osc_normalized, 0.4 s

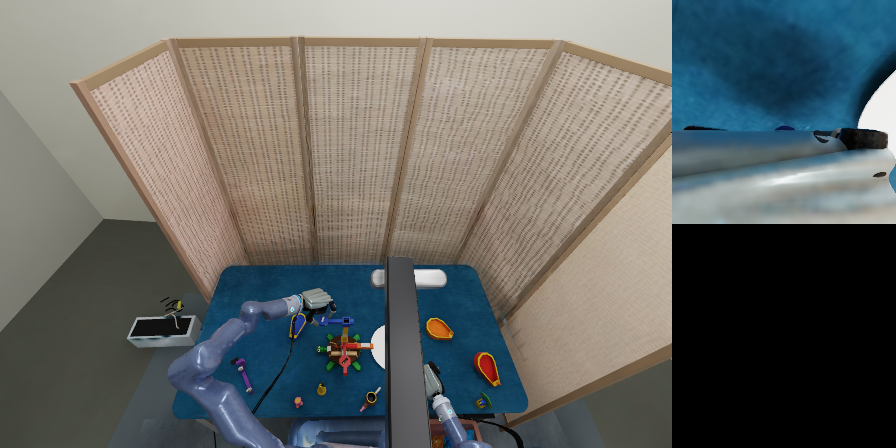R 337 -286 41, 33 -37 -87, 74 67 0, 21, tips -33 85 129, -31 129 131, -28 83 92, -42 84 79, -72 97 93. L 421 147 316, -45 -24 -86, 65 -75 -13, 36, tips 18 77 125, 15 136 127, 15 85 84, 29 85 71, 58 99 87. Camera -56 73 1302, 70 4 -72, 5 -100 0

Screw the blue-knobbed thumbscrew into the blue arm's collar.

[0.000, 0.000, 0.000, 0.000, 0.000, 0.000, 1.00, 0.000, 0.000, 0.000, 0.000, 0.000, 0.000, 0.000, 0.000, 0.000, 0.000, 0.000, 0.000, 0.000, 0.000, 0.000, -0.019, 0.008, 0.004, 0.022, -0.022, -0.032, 1.00, 0.000, 0.000, 0.000, 0.000, 0.000, 0.000, 0.000, 0.000, 0.000, 0.000, 0.000, 0.000, 0.000, 0.000, 0.000]
